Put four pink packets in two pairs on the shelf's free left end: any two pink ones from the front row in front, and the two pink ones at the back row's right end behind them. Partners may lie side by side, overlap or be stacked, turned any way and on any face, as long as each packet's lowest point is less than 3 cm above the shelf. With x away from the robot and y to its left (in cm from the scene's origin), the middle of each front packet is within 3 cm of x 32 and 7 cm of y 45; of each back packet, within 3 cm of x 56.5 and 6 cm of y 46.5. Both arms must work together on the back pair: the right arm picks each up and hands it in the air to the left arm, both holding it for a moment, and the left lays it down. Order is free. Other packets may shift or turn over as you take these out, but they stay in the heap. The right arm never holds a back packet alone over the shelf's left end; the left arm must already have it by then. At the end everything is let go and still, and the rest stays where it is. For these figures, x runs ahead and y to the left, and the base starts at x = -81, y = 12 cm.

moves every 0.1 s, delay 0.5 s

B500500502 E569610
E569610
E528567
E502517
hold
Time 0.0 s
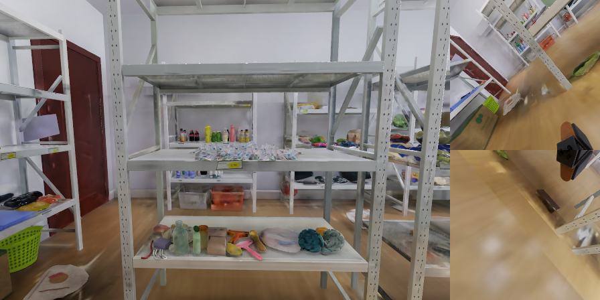C506 R634670394489573567401498486150e632638286 L377697371474541587596506527151e361642278 E502509

R500493500e500493500 L500493500e500493500
R500486500e500486500 L500486500e500486500
R500482500e500482500 L500482500e500482500
R500482500e500482500 L500482500e500482500
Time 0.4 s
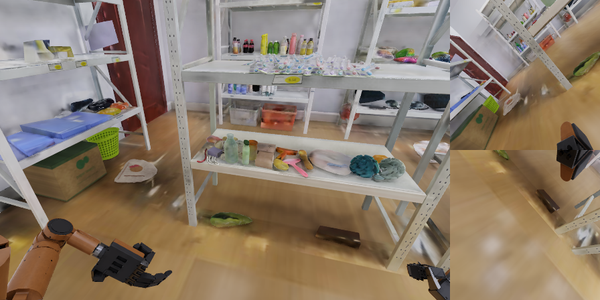C527 R665669361505573568400498509150e638637257 L410696398494541591600506504151e373641311 E514528

R500482500e500482500 L500482500e500482500
R500482500e500482500 L500482500e500482500
R500482500e500482500 L500482500e500482500
R500482500e500482500 L500482500e500482500
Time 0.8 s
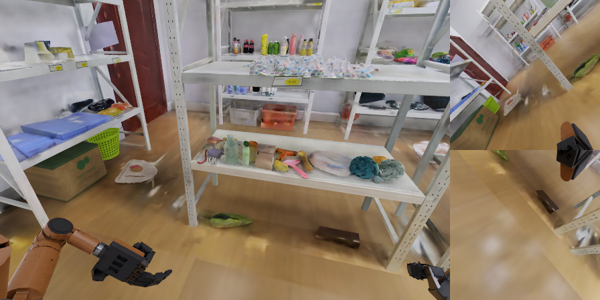C528 R667669356505573568401498510150e639637252 L412696395495541591600506503151e375641309 E514528

R500482500e500482500 L500482500e500482500
R500482500e500482500 L500482500e500482500
R500482500e500482500 L500482500e500482500
R500482500e500482500 L500482500e500482500
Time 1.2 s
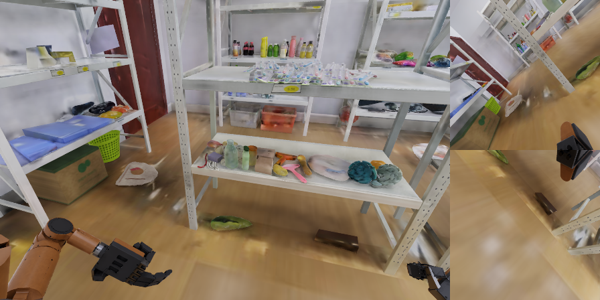C528 R666665355505573568400498510150e639633250 L411692392495541591600506503151e374638306 E514528

R500482500e500482500 L500482500e500482500
R500482500e500482500 L500482500e500482500
R500482500e500482500 L500482500e500482500
R500482500e500482500 L500482500e500482500
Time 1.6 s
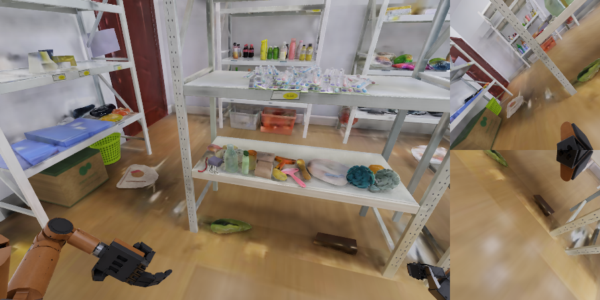C528 R668668357505573568400498509150e641636252 L413694394495541591600506503151e376640308 E514528

R500482500e500482500 L500482500e500482500
R500482500e500482500 L500482500e500482500
R500482500e500482500 L500482500e500482500
R500482500e500482500 L500482500e500482500
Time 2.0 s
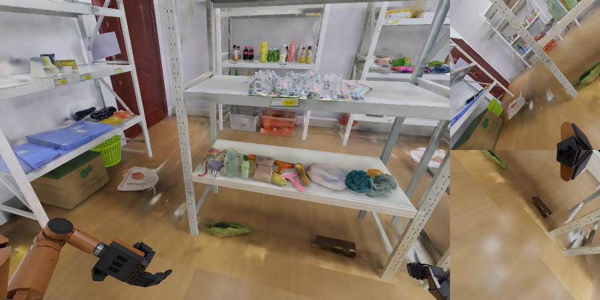C528 R668669357505573568400498509150e641637252 L412696393495541591600506504151e376642307 E514528

R500482500e500482500 L500482500e500482500
R500482500e500482500 L500482500e500482500
R500482500e500482500 L500482500e500481500
R500482500e500481500 L500482500e500481500
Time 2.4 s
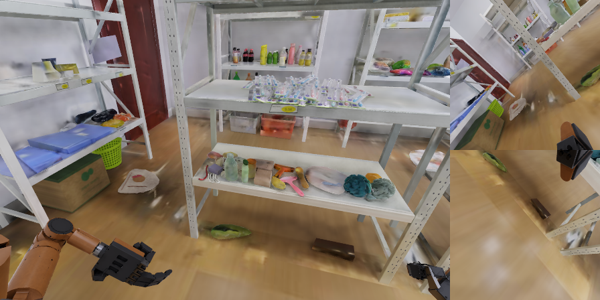C528 R667665356505573568401498510150e639633252 L412692395495541591600506503151e374638309 E514528

R500482500e500482500 L500482500e500482500
R500482500e500482500 L500482500e500482500
R500482500e500482500 L500482500e500482500
R500482500e500482500 L500482500e500482500
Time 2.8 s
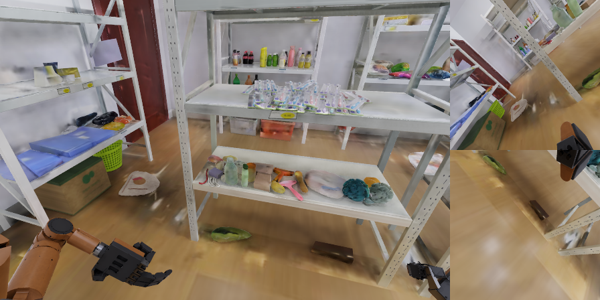C528 R669666362505573568400498509150e642634258 L413693399495541591600506503151e376639313 E514528

R500482500e500482500 L500482500e500482500
R500482500e500482500 L500481500e500482500
R500482500e500482500 L500482500e500482500
R500481500e500482500 L500482500e500482500
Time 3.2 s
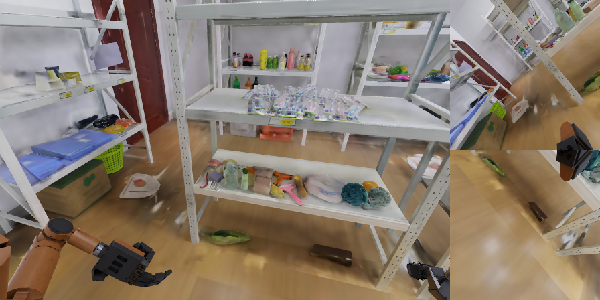C528 R664672358505573568400498509150e637640254 L409699396495541591600505503151e372644310 E514528

R500481500e500482500 L500482500e500482500
R500482500e500482500 L500482500e500482500
R500483500e500482500 L500482500e500482500
R500482500e500482500 L500482500e500482500
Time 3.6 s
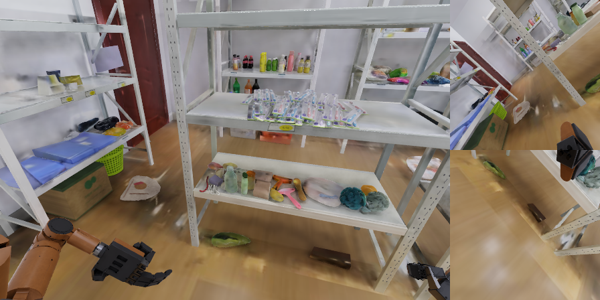C528 R667667356505573568400498510150e639635252 L412694395495541591600506503151e374640309 E514528

R500482500e500482500 L500482500e500482500
R500482500e500482500 L500482500e500482500
R500482500e500482500 L500482500e500482500
R500482500e500482500 L500482500e500482500
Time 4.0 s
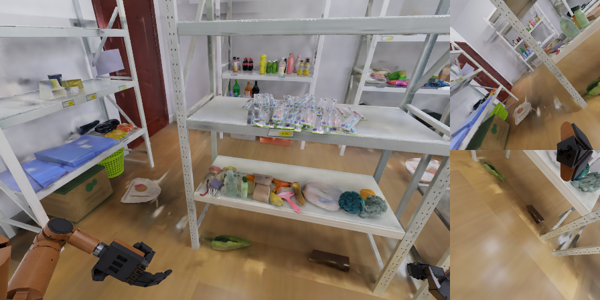C528 R665668357505573568400498509150e638636252 L410695393494541591600506504151e373641307 E514528

R500482500e500482500 L500482500e500482500
R500482500e500482500 L500482500e500482500
R500482500e500482500 L500482500e500482500
R500482500e500482500 L500482500e500482500
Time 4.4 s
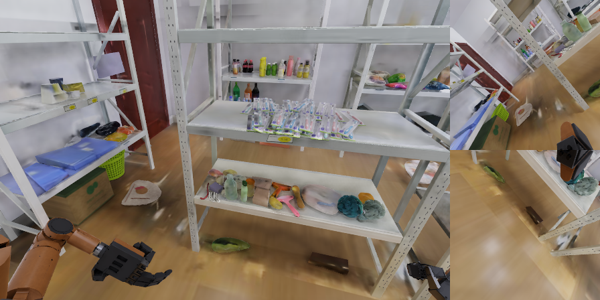C528 R666669356505573568401498510150e638637251 L411696394495541591600506503151e374642308 E514528

R500482500e500482500 L500482500e500482500
R500482500e500482500 L500482500e500482500
R500482500e500482500 L500482500e500482500
R500482500e500482500 L500482500e500481500
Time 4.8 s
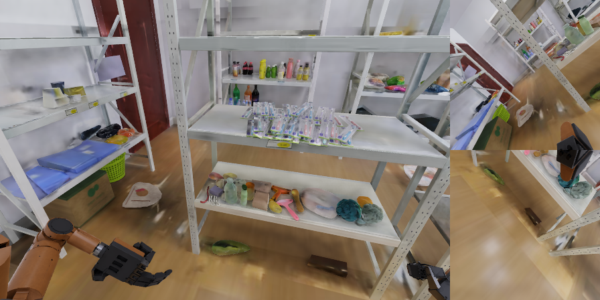C528 R667668358505573568400498509150e641636253 L412695393494541591600506504151e375640307 E514528

R500482500e500482500 L500482500e500481500
R500482500e500482500 L500481500e500482500
R500482500e500482500 L500482500e500482500
R500482500e500482500 L500482500e500482500
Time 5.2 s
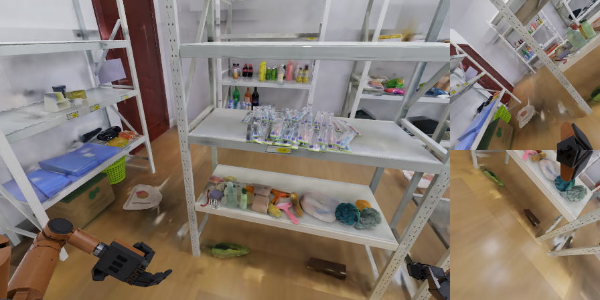C527 R668664358506573568401498510150e640632254 L413691398496541591600506502151e375636312 E514528

R500482500e500482500 L500482500e500482500
R500482500e500482500 L500482500e500482500
R500481500e500482500 L500482500e500482500
R500482500e500482500 L500482500e500482500
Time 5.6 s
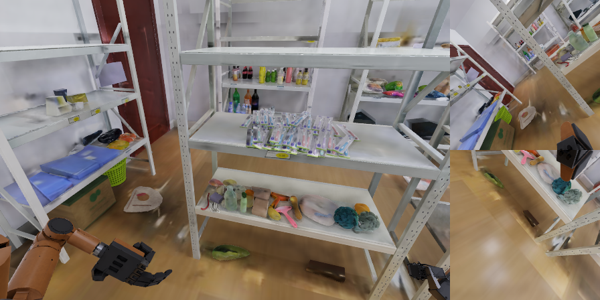C528 R667667356505573568400498510150e640635252 L412693394495541591600506503151e375639308 E514528

R500482500e500482500 L500482500e500482500
R500488500e500488500 L500488500e500488500
R500495500e500495500 L500495500e500495500
Re499498500 Le500498500
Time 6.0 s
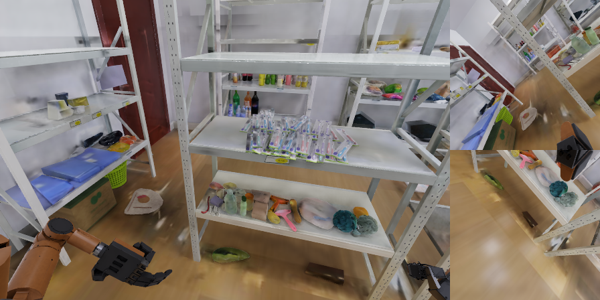C528 R668666356506573568401498510150e640634251 L413693395496541591600506502151e375638309 E514528

Re499498500 Le500498500
Re499498500 Le500498500
Re499498500 Le500498500
hold
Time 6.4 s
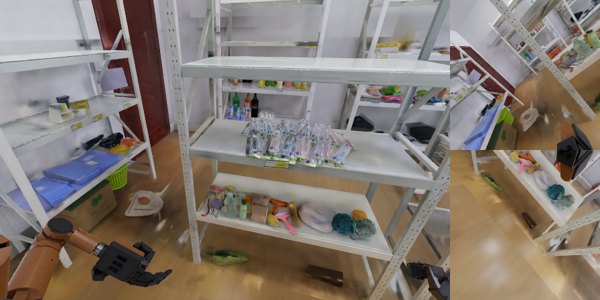C528 R667673358505573568401498510150e639641253 L412700396495541591600506503151e374645310 E514528

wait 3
R500492500e500492500 L500492500e500492500
R500485500e500485500 L500485500e500485500
R500482500e500482500 L500482500e500482500
R500482500e500482500 L500482500e500482500
R500482500e500482500 L500482500e500482500
R500482500e500482500 L500482500e500482500
R500482500e500482500 L500482500e500482500
R500482500e500482500 L500482500e500482500
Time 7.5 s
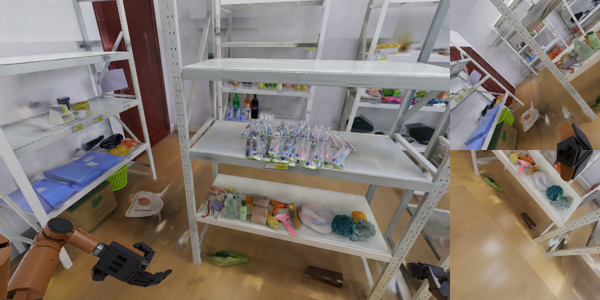C528 R668667357505573568400498509150e640635253 L412694394495541591600506503151e375639308 E514528

R500482500e500482500 L500482500e500482500
R500482500e500482500 L500482500e500482500
R500482500e500482500 L500482500e500482500
R500482500e500482500 L500482500e500482500
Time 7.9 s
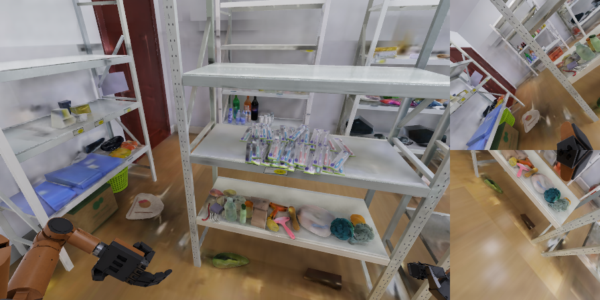C528 R668671353506573568401498511150e639640249 L413698394496541591600506502151e375644308 E514528

R500483500e500483500 L500483500e500483500
R500490500e500490500 L500490500e500490500
R500496500e500496500 L500496500e500496500
Re500499500 Le500499500
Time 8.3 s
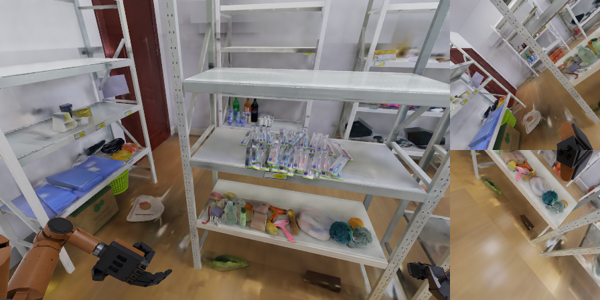C528 R668667357505573568400498509150e641635253 L412694394494541591600506504151e375639307 E514528

Re500500500 Le500500500
Re500500500 Le500500500
hold
hold
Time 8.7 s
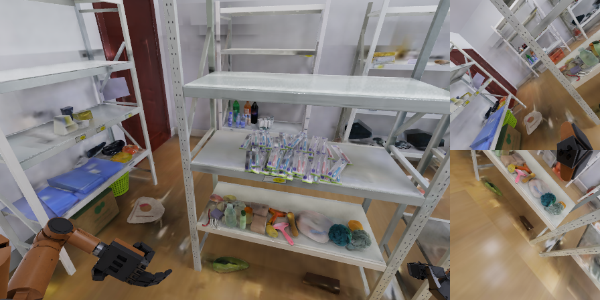C528 R668668357505573568400498509150e641636252 L413695393494541591600506504151e376640307 E514528

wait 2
R488506511500494504500 L506500500502504502500
R476512521499489508500 L513501500503509504500
R460518531499482514493 L520502500505514506493
R447523538499477519493 L525502500507518508493
R439524533497477522495 L525502500508520508495
R435522528497477523500 L523501500508520508495
R431518519496478525495 L520501499507519509495
R429515512495479525500 L519500499507520508500
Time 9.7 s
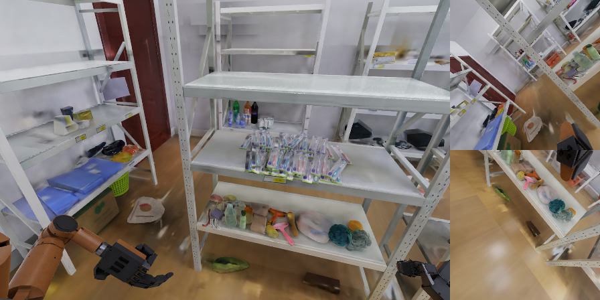C528 R660672364489573567401488496147e642636252 L416696393502537593599510494148e375640309 E514528

R427508504494480527494 L517500499508520508495
R427503498493481528495 L515501499508519509500
R429495492493483529495 L513501498507519509495
R428489487492483529495 L512500499507520509500
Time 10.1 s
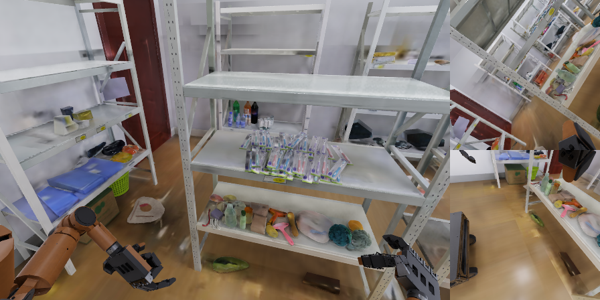C528 R632683377442563552418455464136e645636253 L427697393525528592591524467137e374638315 E514528

R431479481492484529494 L509499500507520509495
R433473477491484529500 L507499500507519509500
R438465475490485530494 L504499501507519509495
R443458473491486530500 L503499501506520510500
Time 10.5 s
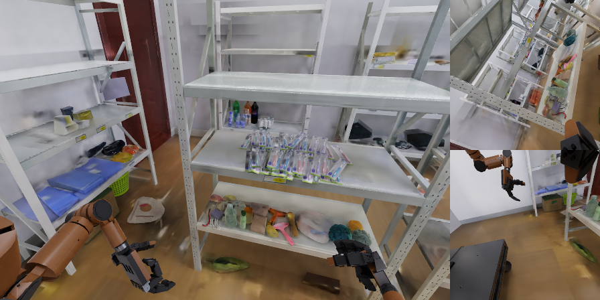C528 R599686378409534523458423451126e646635253 L434697392549523584574540446127e373635323 E514528

R449452471491486529495 L500499502506519510495
R453448469490485529500e510493512 L498497504507519510500
R462444470491486528494 L496497505506518511495
R467438472490487528495 L495496506506518512500
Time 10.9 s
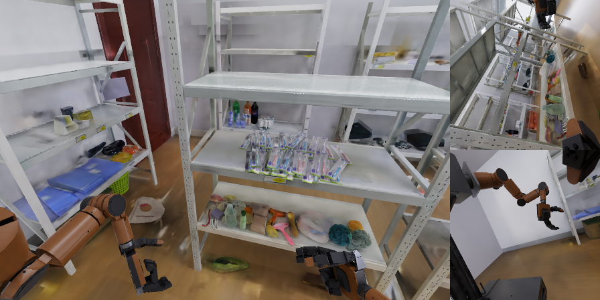C528 R569677368400491497509409459116e646635254 L437698392569523568548555432118e373631331 E514528

R478435478489489530494 L492494507506518512495
R487430483487490533494 L490493509506518512495
R499429493485492534494 L488492511505518513494
R507430499485493534495 L486491511505517513500
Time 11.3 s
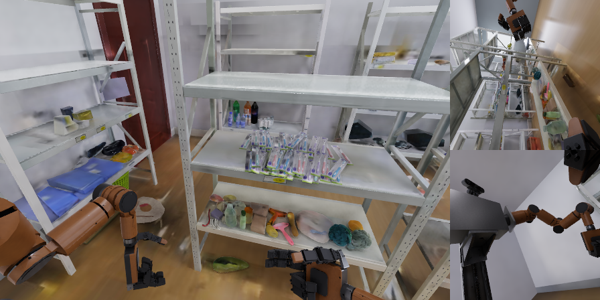C528 R547655356418446482557420480106e647634257 L437698392583530548518567428108e374626338 E514528

R516436505484493534494 L484488514505516514495
R521441509483494534495 L482487515505517515500
R527448512483494534494 L481484517505516515494
R531454514483494535500 L480482518505515516495
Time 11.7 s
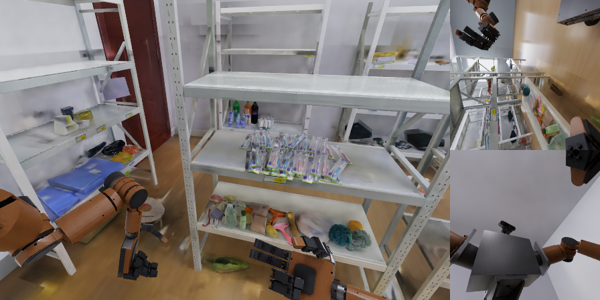C528 R540625347456411486589456504094e647633260 L433696395586543527484573434097e375620346 E514528

R534463515483494534495 L478479520505514516494
R536468515483494535500 L477476520505514517500
R537477513484494535494 L476473521505513518494
R537483511485494535495 L476470522505512518495
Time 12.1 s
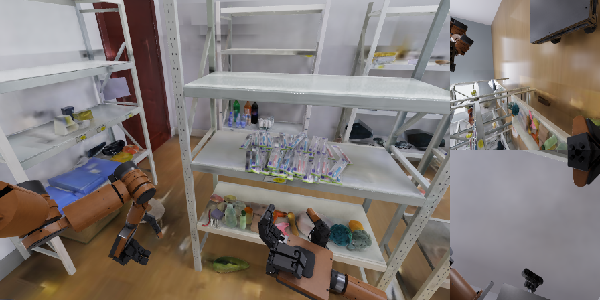C528 R547598350508401510598510519083e643634260 L425691401579560508452570447086e377613352 E514528

R537491508486494536494 L476467522505510518495
R538496505487495536495 L476465521505509518500
R536504501487496536495e482502482 L478464520505508517494
R535510497487496537500e483501480 L479463519504507516500
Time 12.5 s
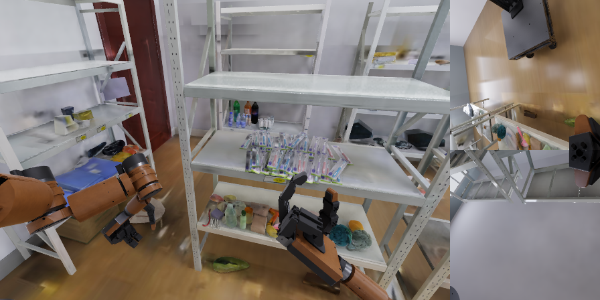C528 R563583356554424537576563517074e635635257 L415682409562579497426557465075e379606358 E514528

R530519492487496537494 L480462518504506516495e502478509
R528527489486498537500 L480461517505505516500
R522536485485499537495 L481459515505504515495
R516542482484499536500 L482459513504503515500
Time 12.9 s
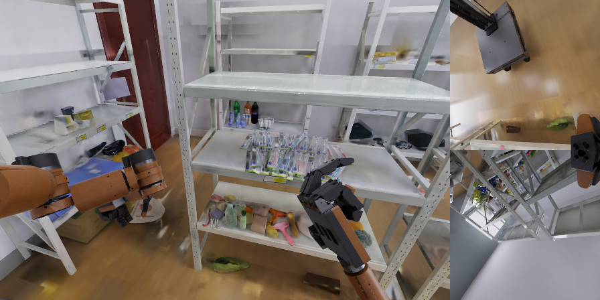C528 R579580360580473554530595504063e625637250 L404668417537593495408535481064e381598362 E514528

R509551476481500534495 L483458512505502515500
R503556470480500533500 L484457510505502515500
R499545474484500526500e503499496 L488466507504501511494
R498533479488500518500e503500499 L492475506503500507494
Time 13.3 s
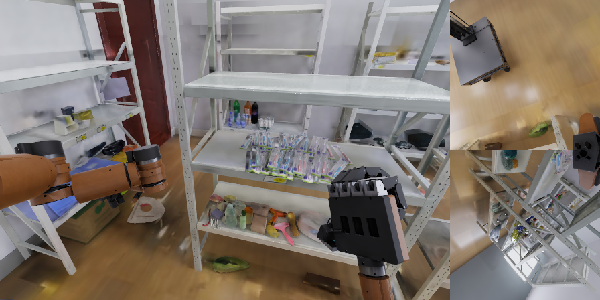C528 R593590356577531557474595484053e619637241 L395652425513599499401513490054e382590366 E514528

R498516490494500509500 L496488503501500504500
R499503498 L499497501
hold
hold
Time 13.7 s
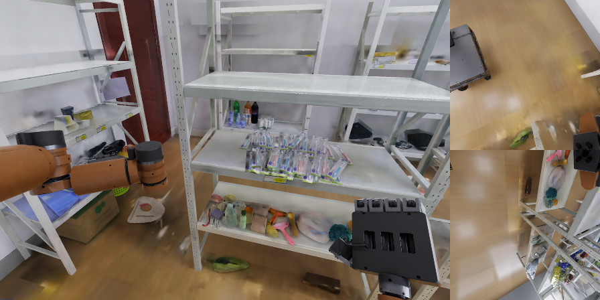C528 R597612345549577540432563462046e619637237 L388635429491599505401491494049e383584368 E514528

B503496498
B507493495
B510490493
B514487491
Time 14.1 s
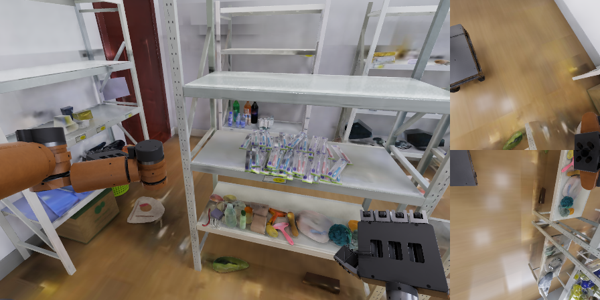C528 R597618341539585534426551457047e619637237 L386630430486599506401486493045e383582369 E514528

B515485491
B516485489
B516484489
B516484489
B516484488
B516485488
B516485488
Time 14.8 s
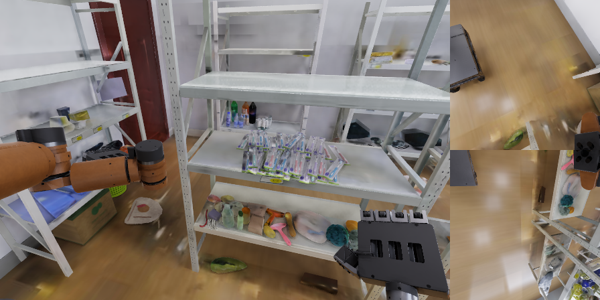C528 R597617343540585533425551458047e618636238 L387629434486599507401486495045e383581373 E514528

B516485488
B516485488
B516485488
B516485488
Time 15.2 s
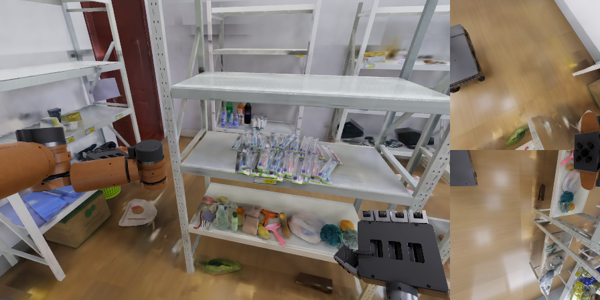C528 R596620341540585533425551458047e617639236 L387632432486599507401486495045e383584371 E514528

B516485488
B516484488
B516484489
B516484489
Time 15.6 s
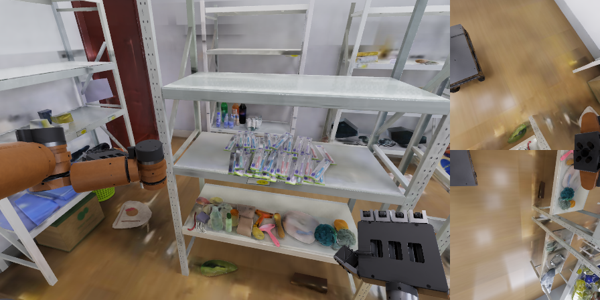C528 R597616343540585534425551458047e619635237 L388628433486599507401486494045e384580371 E514528

B516485488
B516485488
B516485488
B516485488
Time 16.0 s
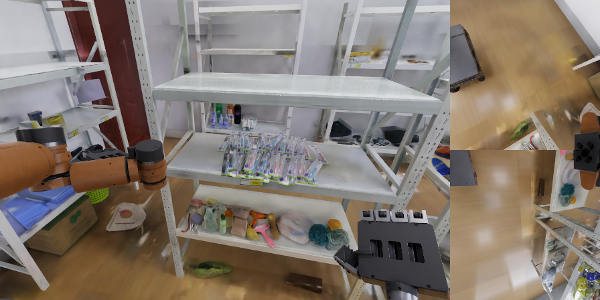C528 R596619339540585533425551458047e616638234 L387631432486599507401486495045e383583370 E514528

B516485488
B516485489
B516485488
B516485488
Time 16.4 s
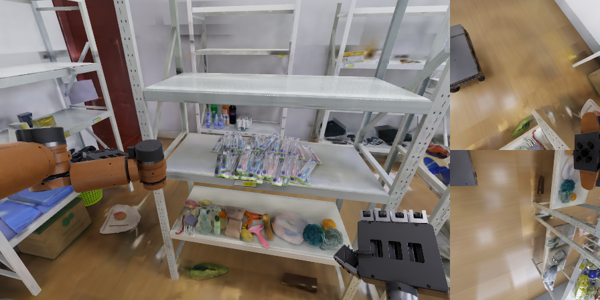C528 R598617340540585533425551458047e619636235 L388629431486599507401486495045e385582370 E514528

B516484488
B516484488
B516484488
B516485488
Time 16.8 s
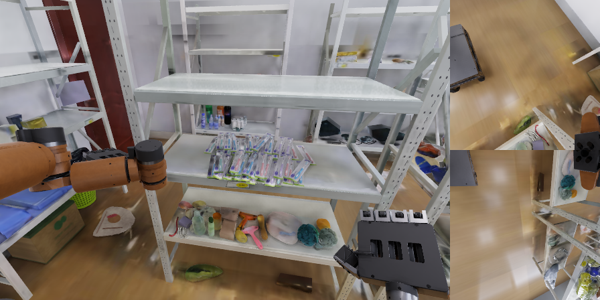C528 R599618341540585534425551458047e621637236 L389630431486599507401486494045e385582370 E514528

B516485489
B516485489
B516485488
B516485488
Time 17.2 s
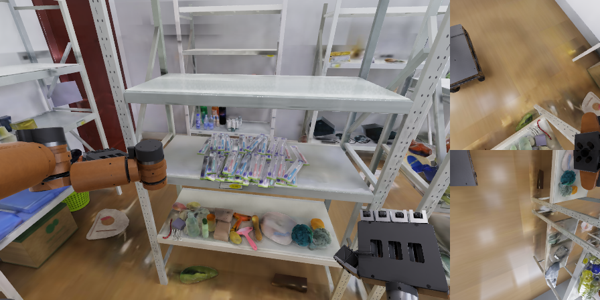C528 R594616340540585533425551458047e615635235 L384628432486599507401486495045e381580370 E514528

B516485488
B516485488
B516485488
B516485488
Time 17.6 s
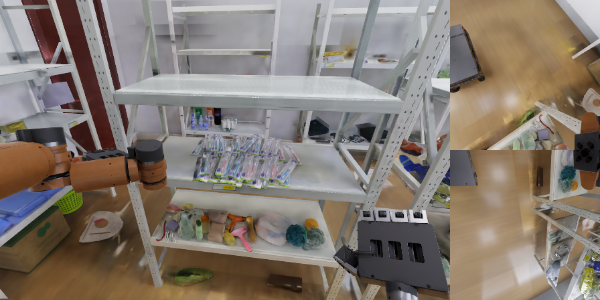C528 R594618341540585534425551458047e616637235 L384630431486599507401486494045e381582369 E514528

B516485489
B516485488
B516485488
B516485488
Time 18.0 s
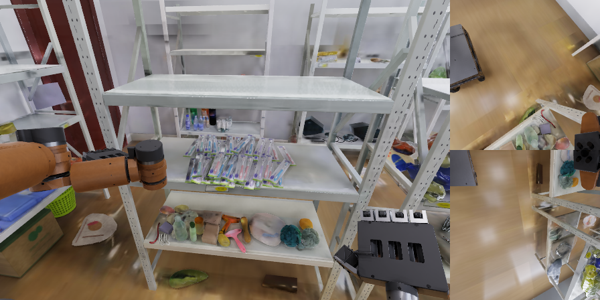C528 R597616343540585533425551458047e618635238 L388628435486599507401486495045e384580373 E514528

B516485488
B516485488
B516485488
B516485489
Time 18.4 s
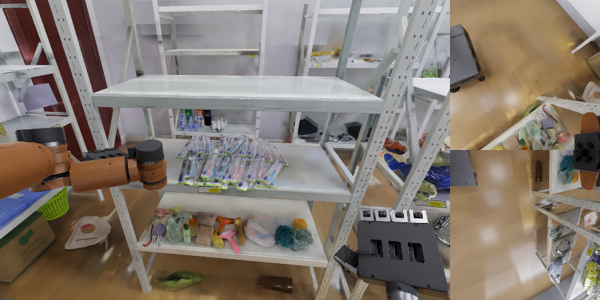C528 R596624338540585533425551459047e616643232 L387636431486599507401486496045e383588370 E514528

B516485488
B516485488
B516485488
B516485488
